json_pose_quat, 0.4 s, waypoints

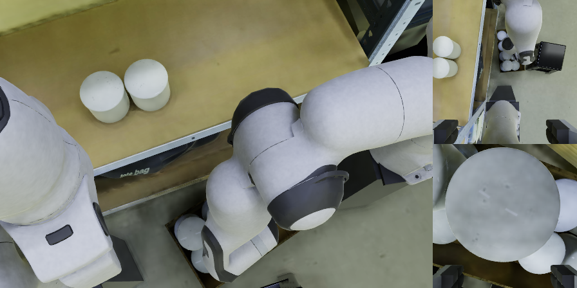R -17 -17 185, -15 -10 -98, 55 -84 0, 77. L 8 211 905, 2 1 -100, -99 -13 -2, 78. Camera -130 93 1409, 28 -10 -95, -34 -94 0
{"right": {"position": [-0.017, -0.017, 0.185], "rotation": [0.028, 0.954, 0.286, -0.086], "gripper": 0.077}, "left": {"position": [0.008, 0.211, 0.905], "rotation": [0.012, -0.752, 0.658, -0.005], "gripper": 0.078}}

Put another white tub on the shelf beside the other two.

{"right": {"position": [-0.009, -0.009, 0.173], "rotation": [0.026, 0.953, 0.291, -0.078], "gripper": 0.078}}
